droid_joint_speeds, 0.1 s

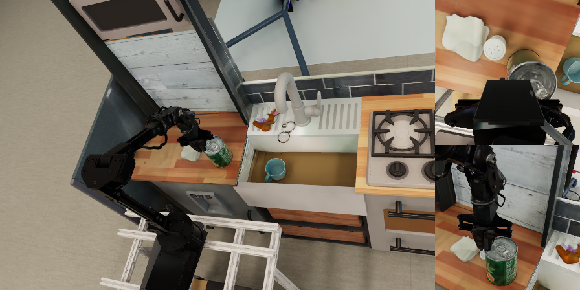R joints 5 -2 35 1 56 -17, 249 23 87, 0 1 -100, 35 -94 -1, 5. Camera -152 -516 860, 41 49 -77, 31 -87 -38

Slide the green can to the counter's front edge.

[0.41, -0.44, 0.45, -0.03, 0.00, 0.44, 1.00]
